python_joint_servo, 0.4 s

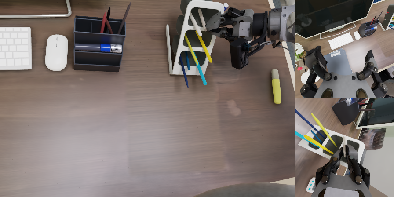R joints 12 -45 -42 -72 -83 -4 -39, 523 -167 181, 27 78 -56, 53 37 76, 8. L joints 101 -53 -145 -121 12 -32 -80, 357 450 368, 77 -29 -57, -37 -93 -3, 121. Camera 155 185 802, 27 -24 -93, -12 -97 22
right.servo_j([0.218, -0.778, -0.735, -1.262, -1.443, -0.070, -0.681])
right.gripper.move(0.008)
left.servo_j([1.759, -0.921, -2.531, -2.110, 0.208, -0.555, -1.399])
left.gripper.move(0.121)

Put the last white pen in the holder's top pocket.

right.servo_j([0.223, -0.770, -0.737, -1.271, -1.446, -0.070, -0.687])
right.gripper.move(0.020)
